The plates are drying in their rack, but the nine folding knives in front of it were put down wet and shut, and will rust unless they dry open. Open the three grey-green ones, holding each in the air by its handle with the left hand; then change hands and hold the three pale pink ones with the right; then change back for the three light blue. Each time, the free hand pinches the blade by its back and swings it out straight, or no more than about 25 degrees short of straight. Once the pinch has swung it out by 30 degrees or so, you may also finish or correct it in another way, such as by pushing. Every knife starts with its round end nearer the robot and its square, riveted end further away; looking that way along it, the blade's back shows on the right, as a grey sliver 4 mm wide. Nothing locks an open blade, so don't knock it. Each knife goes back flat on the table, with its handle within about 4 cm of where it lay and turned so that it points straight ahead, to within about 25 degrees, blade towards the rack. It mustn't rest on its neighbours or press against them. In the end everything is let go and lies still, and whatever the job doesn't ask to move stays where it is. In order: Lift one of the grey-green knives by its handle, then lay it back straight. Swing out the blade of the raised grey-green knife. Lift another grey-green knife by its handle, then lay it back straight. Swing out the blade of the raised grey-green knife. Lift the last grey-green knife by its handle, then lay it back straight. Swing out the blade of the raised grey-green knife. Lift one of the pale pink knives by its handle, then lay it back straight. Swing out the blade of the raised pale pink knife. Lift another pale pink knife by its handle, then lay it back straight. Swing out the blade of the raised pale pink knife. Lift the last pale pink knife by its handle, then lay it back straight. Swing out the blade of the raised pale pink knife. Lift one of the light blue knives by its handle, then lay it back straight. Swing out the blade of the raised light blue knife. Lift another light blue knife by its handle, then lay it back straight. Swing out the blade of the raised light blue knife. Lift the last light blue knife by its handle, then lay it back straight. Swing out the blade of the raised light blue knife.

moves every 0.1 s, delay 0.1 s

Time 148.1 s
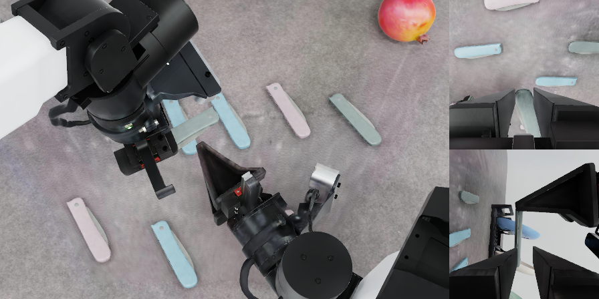C565 R497647317444500583499400500017 L483650317512599507460498592020

R501503500 L507495500500501496490
R500503500 L507495500500501496490
R501504500 L506496499500500496490
R501504500 L506496499500500496490
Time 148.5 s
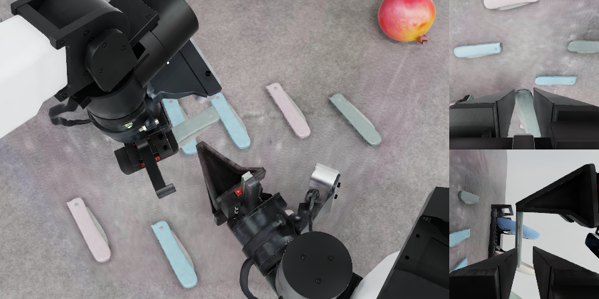C565 R497647317444500583499400500017 L483650317512599507460498592020

R501503500 L507496499500500496490
R500503500 L507495500500501496490
R500504500 L507495500500501496490
R501504500 L507495500500501496490
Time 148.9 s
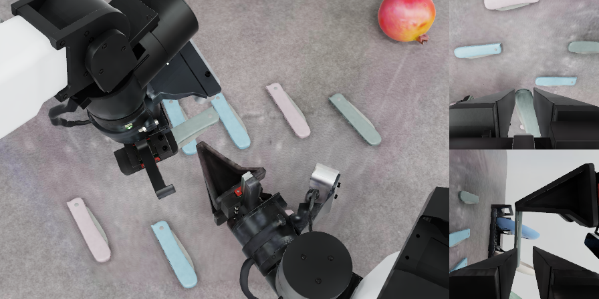C565 R497647317444500583499400500017 L483650317512599507460498592020

R501504500 L506496499500500496490
R500504500 L506496499500500496490
R501503500 L506496499500500496490
R501503500 L507495500500500496490
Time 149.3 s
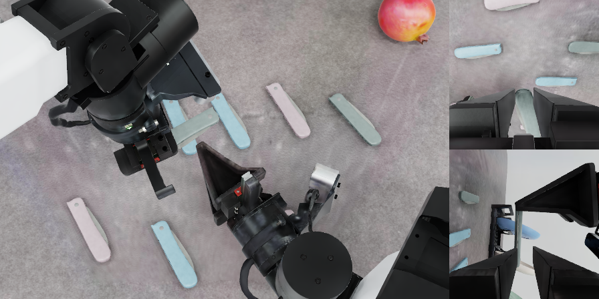C565 R497647317444500583499400500017 L483650317512599507460498592020

R500503500 L507495500500501496490
R501504500 L507495500500500496490
R501504500 L506496499500500496490
R500503500 L506496499500500496490
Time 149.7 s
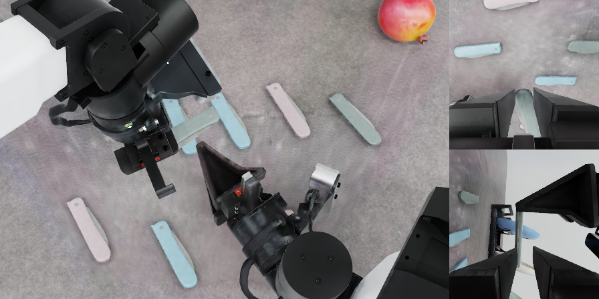C565 R497647317444500583499400500017 L483650317512599507460498592020

R501504500 L507496500500500496490
R501504500 L507495500500500496490
R500503500 L507495500500501496490
R501504500 L507495499500501496490
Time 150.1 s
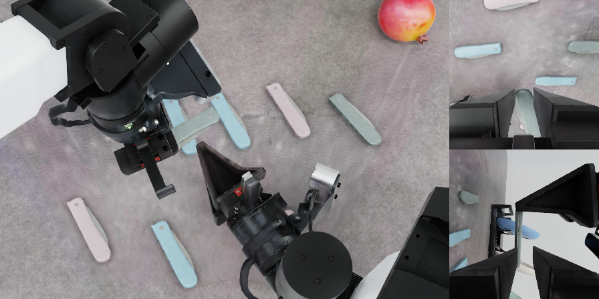C565 R497647317444500583499400500017 L483650317512599507460498592020

R501504500 L506496499500500496490
R500503500 L506496499500500496490
R501503500 L507496500500501496490
R501504500 L507495500500501496490
R500504500 L507495500500500496490
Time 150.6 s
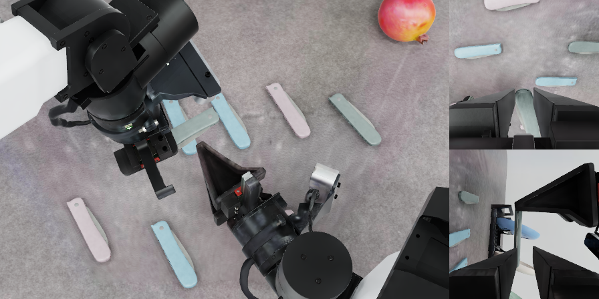C565 R497647317444500583499400500017 L483650317512599507460498592020

R501504500 L507496499500500496490
R501503500 L506496499500500496490
R500503500 L506496499500501496490
R500503500 L507495500500501496490
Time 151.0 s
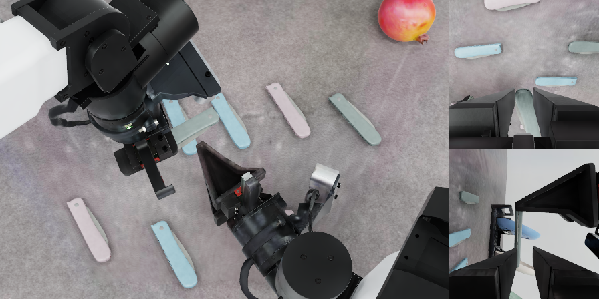C565 R497647317444500583499400500017 L483650317512599507460498592020

R499504502 L507495500500501496490
R497504504 L507495500500500496490
R495504505 L506496499500500496490
R495505505 L506496499500501496490
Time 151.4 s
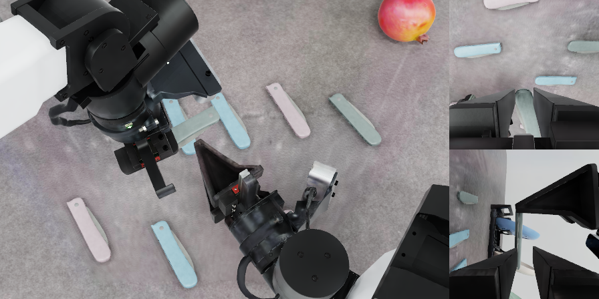C565 R496647318444500583500400500017 L483650317512599507460498592020

R497506503 L507496499500501496490
R498505502 L507495500500500496490
R498504502 L507495500500500496490
R498504501 L507495500500500496490
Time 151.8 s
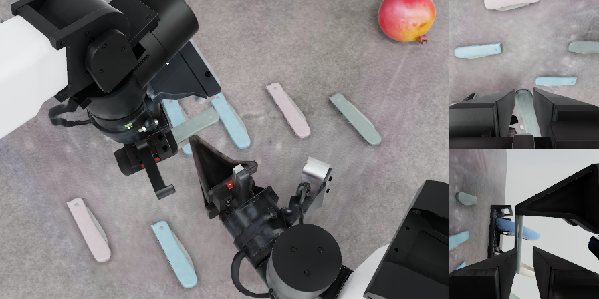C565 R495647319444500583500400500017 L483650317512599507460498592020

R499505500 L506496499500500496490
R500505500 L506496499500500496490
R500505500 L507496499500500496490
R499504500 L507495500500500496490
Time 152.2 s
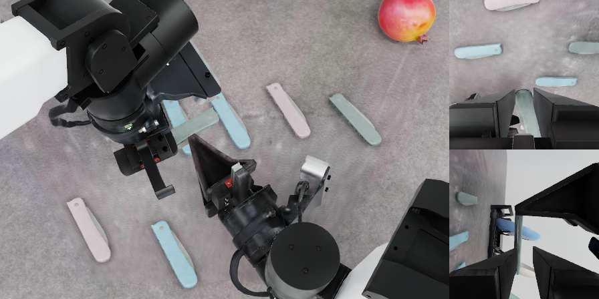C565 R495647320444500583499400500017 L483650317512599507460498592020

R499504500 L507495500500501496490
R500503500 L507495500500501496490
R500504500 L506496499500501496490
R500504500 L506496499500500496490
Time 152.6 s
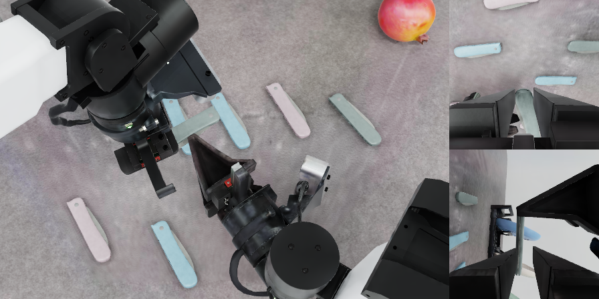C565 R494647320444500583499400500017 L483650317512599507460498592020

R500504500 L507496499500500496490
R500504500 L507495500500501496490
R500504499 L507495500500501496490
R500503499 L507495500500501496490
R500504500 L506496499500501496490
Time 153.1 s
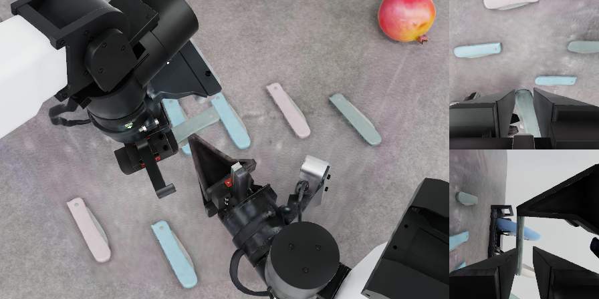C565 R494647320444500583499400500017 L483650317512599507460498592020

R500504499 L506496499500501496490
R500504499 L506496499500500496490
R500503500 L507495500500500496490
R500503500 L507495500500500496490
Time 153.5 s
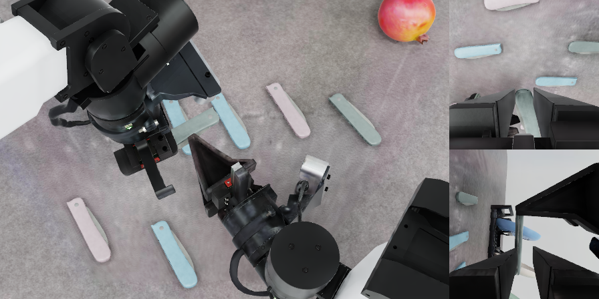C565 R494648320444500583499400500017 L483650317512599507460498592020

R500504499 L507495500500500496490
R500504499 L506496499500500496490
R500504500 L506496499500500496490
R500504500 L507496499500500496490
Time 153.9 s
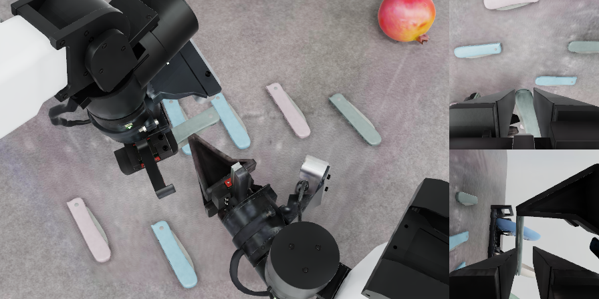C565 R494647320444500583499400500017 L483650317512599507460498592020

R500503499 L507495500500500496490
R500503499 L507495500500501496490
R500504500 L507495500500501496490
R500504500 L506496499500501496490
R500504499499499499483 L506496499500500496490
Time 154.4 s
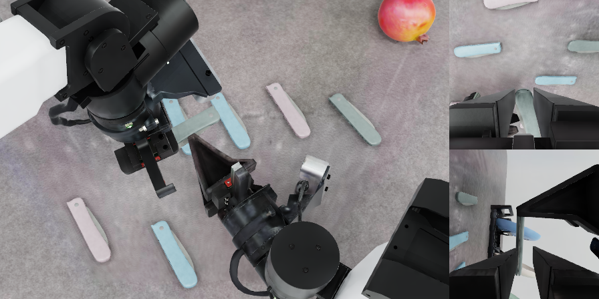C565 R494647320444500583499400500017 L483650317512599507460498592020

R500504499499499499483 L506496499500500496490
R499500500500499500495 L506496500500500497490
L507496500500501496490
L507496499500501496490
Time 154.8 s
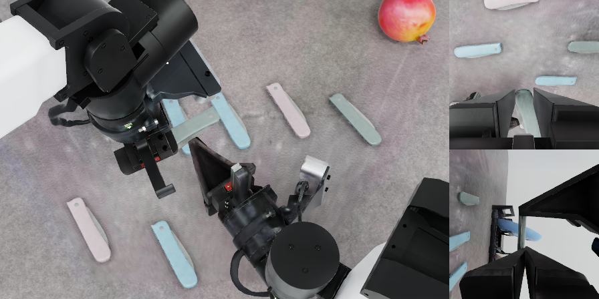C565 R494648320444501583499400500000 L483650317512599507460498592020

R500502500 L506496499500501496490
R499502498499497499500 L504496499500503496490
R498502496499495499500 L502495499500505496490
R495503491500490499500 L496495500500511496490
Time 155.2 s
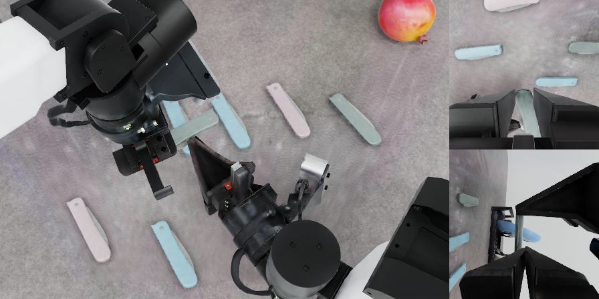C565 R494648319442501581499400500000 L483650317512599507462498592020

R494503487500486499500 L491494499500515496490
R492501484500482499500 L487495498500519497490
R491500483500480500500 L487495498500522496490
R490500482500479500500 L487495498500523496490
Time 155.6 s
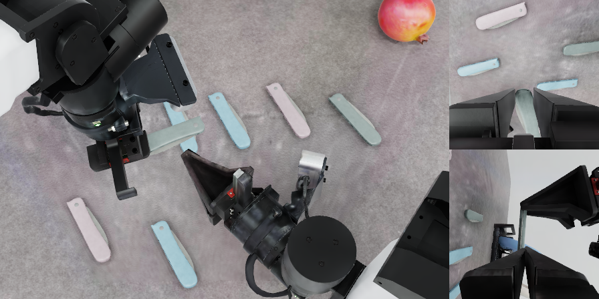C565 R492648315428502570498400500000 L477650317513599504479499598020

R491500482500479500500 L488495499500523496490
R491500483500479500500 L489495498500523496490
R491500483500479500500 L490495498500524496490
R491501483499479500500 L491495498500524496490
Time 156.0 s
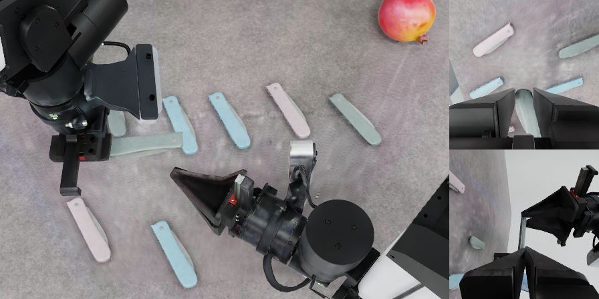C565 R489648309413501548498400500000 L470650317513599500506499600020

R491502483499479499500 L492495498500523496490
R492502484499479499500 L493495498500523496490
R492502484499479499500 L493495498499523496490
R492502485499479499500 L494495498499523496490
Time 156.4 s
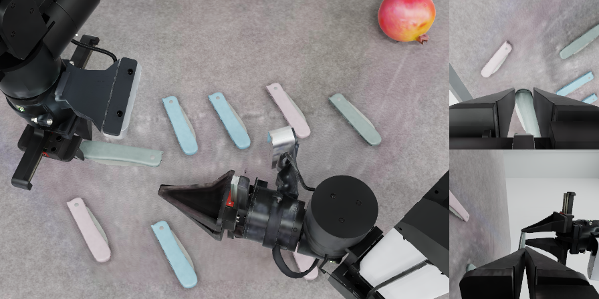C565 R486648304403502524499400501000 L464650317512599496533500594020

R492502485499479500500 L495496497499523496490
R493502486499479500500 L496496496499523497490
R493502486499479499500 L497497496499523497490
R493502487499479499500 L497497496499522497490
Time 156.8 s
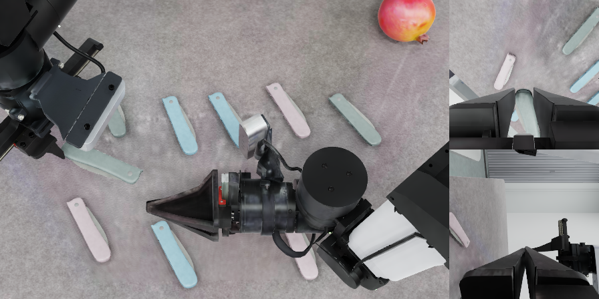C565 R482648299400501497499400500000 L460649317511599491558501581020

R493503487499479499500 L497497496499522497490
R496502491499487499500 L499497497500514497490
R496501492499489499500 L500497497500513497490
R495501493500488500500 L500497496500513497490
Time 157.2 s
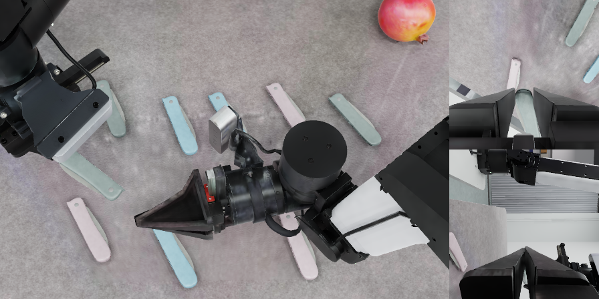C565 R480648296403501476498400501000 L458649317509599488575501566020

R495502492500487500500 L500496496499514498490
R495502492499487499500 L500497495499514498490
R495502492499487499500 L500497495499514498490
R496502494499491499500 L501497495499510498490
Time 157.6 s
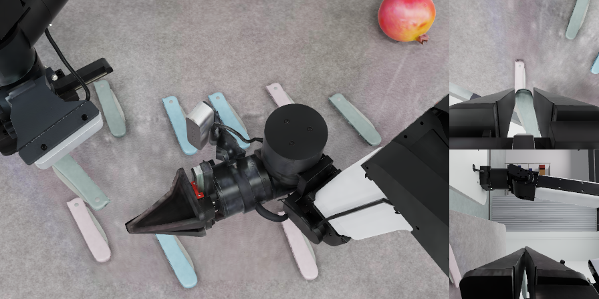C565 R478648293408501461499400501000 L457649316507599487585501553020

R498502495499493499500 L502497496499507498490
R498501497500494500500 L503497497500506498490
R498502498500496500500 L503497497500504497490
R499502498 L504497497499502497490
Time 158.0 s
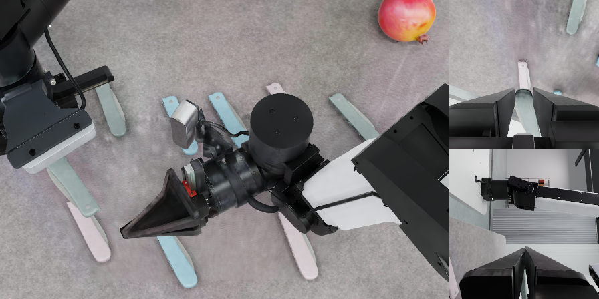C565 R477648292412501453499400501000 L456649315505599486589502545020

L504497498
L504497498
L504497497
L504497497
L504497497
L504497497
L504497497
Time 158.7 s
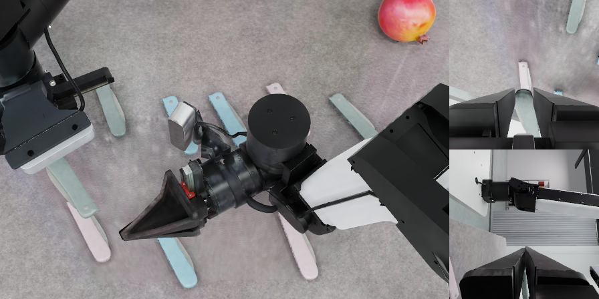C565 R477648292412501452498400501000 L456649315505599486590501544020

L504497498
L502498498
L501499499
hold
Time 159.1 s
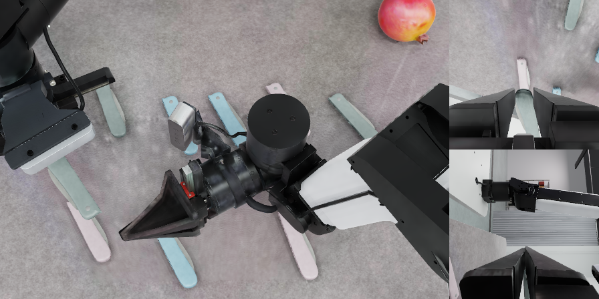C565 R477648292412501452498400501000 L457649315507599485590500544020

hold
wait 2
R502500501500503500517 L502499500500498500490
R503500502500505500517 L502499501500495500490
R506499505500511500511 L503500502500489500490
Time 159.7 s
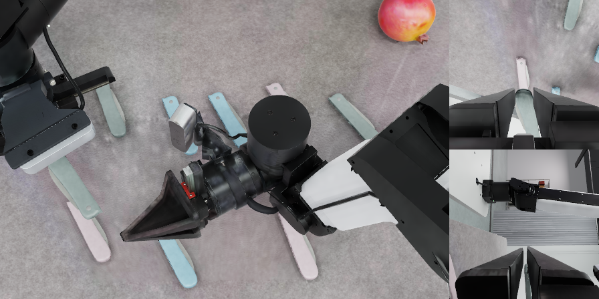C565 R477649291412501452498400502009 L457648315507599485589500545020

R508498508501515501500 L504500503500485500490
R509497511501519501500 L506500504500481499490
R510497512501521501500 L507500504500478499490
R510497513501523501500 L509500504500477499490
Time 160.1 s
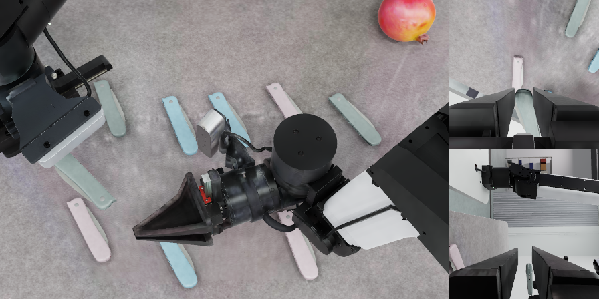C565 R480649293405502469497400502015 L458648315510599486579500561020

R510497514501523501500 L510500503500476499490
R510496514501523501500 L512500502500476499490
R510496514501523501500 L513500502500476499490
R510496514501523501500 L514499502500476499490
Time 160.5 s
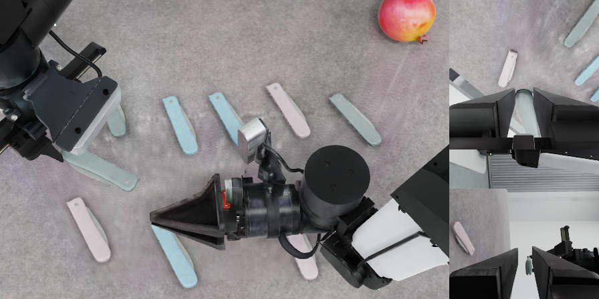C565 R484649297400503497497400502015 L461648316513599489558501581020

R510496515501522501500 L514499502501476499490
R510496515501522501500 L516499502501476498490
R511496515501523502500 L517500503501476498490
R511496516501523502500 L518500503500476498490
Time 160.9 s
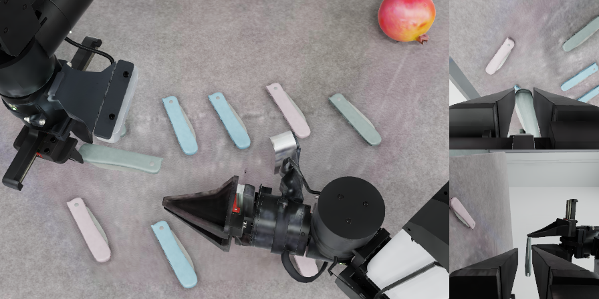C565 R488649302403503524497400501015 L466648316516599494533501595020

R511495517500523502500 L519499502500476499490
R511495518500523501500 L520499503501476499490
R512497518500523501500 L521500504501476499490
R512499518500523501500 L521500505502475499490
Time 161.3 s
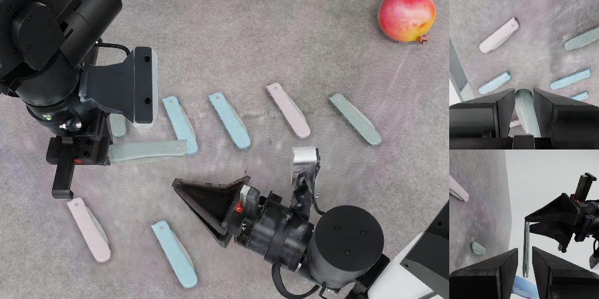C565 R490648307413502550498400500015 L472648315518598497505502600020

R512499517500522501500 L521500505502476499490
R510498512500516501500 L515500505502484499490
R508497511500513501500 L512501506502487499490
R507498510500512501500 L512500506502487499490
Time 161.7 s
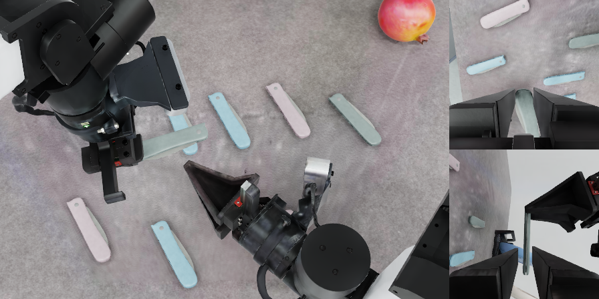C565 R493648312427502569498400500015 L478648315518598502481502598020

R507499509499511500500 L513500505502488499490
R506500506499507500500 L509500505502492500490
R505500505499506500500 L508500506502493500490
R505500506500507501500 L509500506502493500490
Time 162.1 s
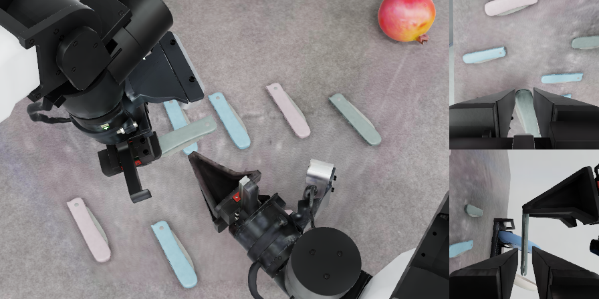C565 R495647315434502576497400500015 L482648315518598504470502595020

R505500506500508501500 L509500505502493499490
R505499505500507501500 L508500505502493499490
R505498505500506501500 L508500506502494499490
R504500504499504500500 L507500506502496500490
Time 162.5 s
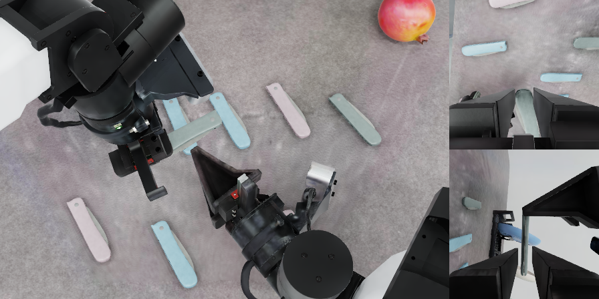C565 R495647316440501580498400500015 L484648315518598505463502593020

R503501503499503500500 L505500505502497500490
R502501501 L503500504502498500490
R502500501 L503500504
R503500501 L502500504
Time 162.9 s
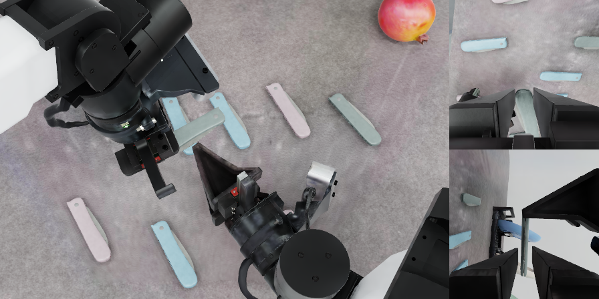C565 R496647317442502582497400500015 L485648316517598506460502592020

R503500501 L502500504
R503500501 L502501504
R502500501 L502500504
R503500501 L502500504
R503500501 L502500504
R502500501 L502501504
R503500501 L502501504
R503500501 L502500504
R502500501 L502500503
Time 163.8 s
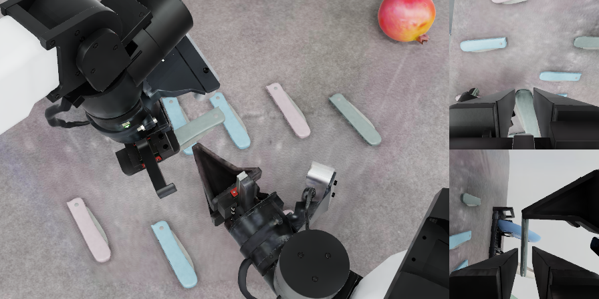C565 R496647317442502582497400500015 L485648316517598506460501592020

R503500501 L502500503
R503500501 L502500503
R502500501 L502500504
R503501501 L502500503
R503501501 L502500503
R503500501 L502500503
R503500501 L502500503
R503500501 L502500504
R503500501 L502500503
R503500501
R503500501
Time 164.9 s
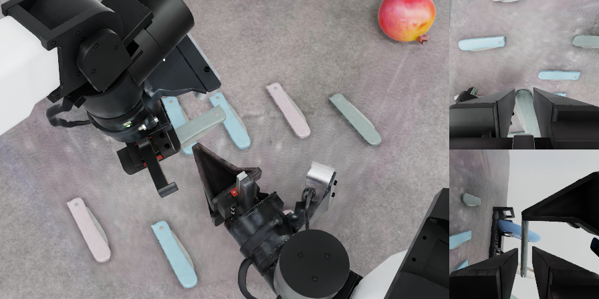C565 R496647317442502582497400500015 L485648317517598507460501591020

R503500501
R503500501
R502500500
hold
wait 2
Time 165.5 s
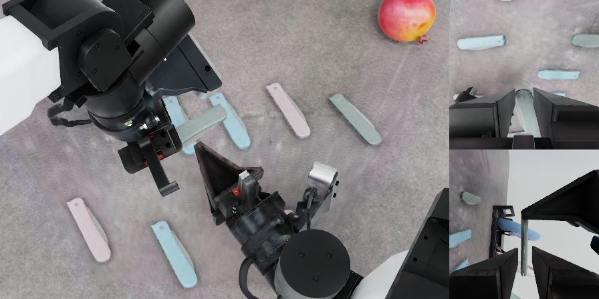C565 R496647317443502582498400501015 L485648317517598507460500591020

R499501501
R497501503
R496501505500501500500
R496501505
R497501504
R498501503
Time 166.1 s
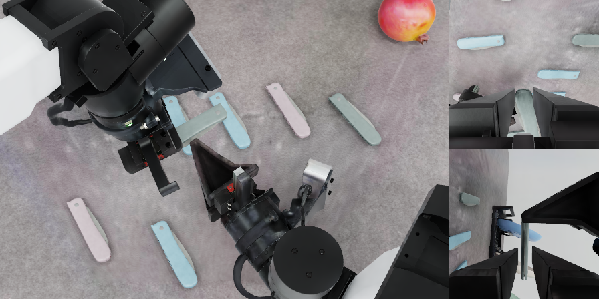C565 R495647318443502582498400501015 L485648317517598507459500591020

R499501502
hold
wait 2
R499500502
R500500503
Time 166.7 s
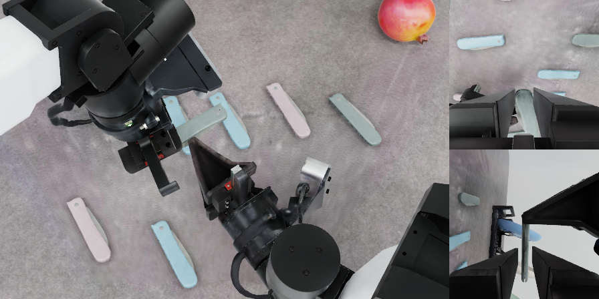C565 R495648319444502583498400501015 L485648317517598507459500591020

hold
hold
hold
hold
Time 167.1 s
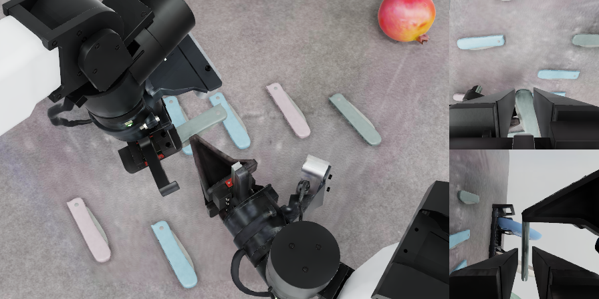C565 R495648320444502583498400501015 L485648317517598507460500591020

R499500500500501500484
R499500500500501500484
R500502499500500499495
hold
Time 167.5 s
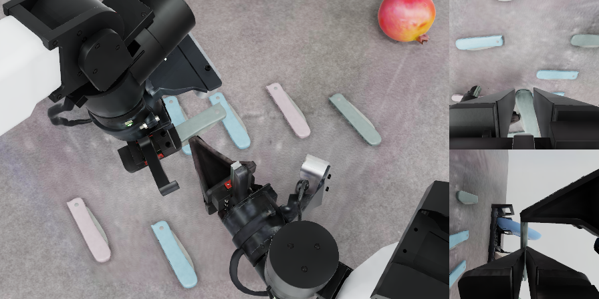C565 R495647320445501583499400501002 L485648317517598508459500591020

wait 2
R499501497500498499499 L498500498500502499490
R498501495500496499499 L495500498500505499490
R495501491500490500499 L489499499500511500490
R493500487500486500499 L485499499500515500490
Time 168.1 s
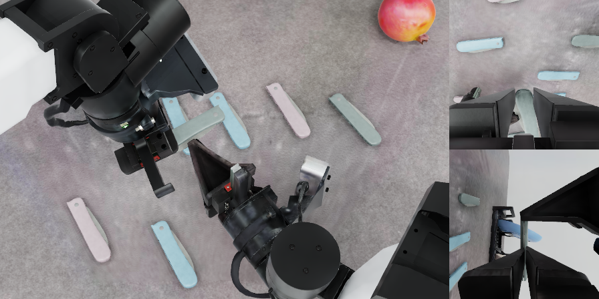C565 R494648319442502581498400501002 L484649317518598507462501593020

R490500483500481500499 L479499499501520501490
R489501481500479499499 L476499500502522502490
R490501481500479499499 L477499500502523501490
R490501481500479499499 L478499500501523501490
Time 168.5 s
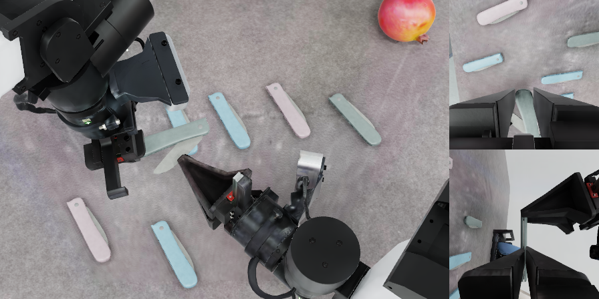C565 R491647313425501566499400500002 L478649316520598502484501599020

R491501482500479500499 L480499500501523501490
R491501482499479500499 L481499499501523501490
R491501482500479500499 L482499499501523501490
R491501483499479499499 L482499499501522501490
